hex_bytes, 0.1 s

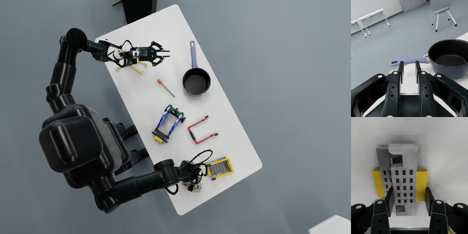R 116 1493 -171, 6 96 -28, 43 23 87, 47. L -41 1294 541, 95 28 13, 5 30 -95, 24. Camera 1512, 0 99 14, 100 0 0

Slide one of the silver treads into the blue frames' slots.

7FB7ED7BA800800800F97800800800800800800BB1
